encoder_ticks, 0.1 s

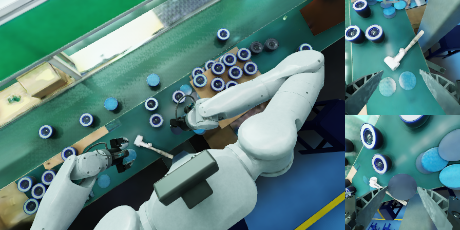R joints -41 -20 -9 -142 146 -20 -48, 177 -71 91, 12 38 -92, -54 -75 -38, 65. L joints 56 -5 -21 -128 -10 15 -50, 206 178 97, -7 -42 -91, -96 26 -5, 82. Camera 123 -13 908, 14 -9 -99, -55 -84 -1
1581,1815,1949,430,3713,1817,1502,65,2689,1991,1809,593,1934,2213,1474,82

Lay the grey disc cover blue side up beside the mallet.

1567,1911,1943,433,3696,1940,1650,58,2691,1999,1803,642,1846,2110,1492,83
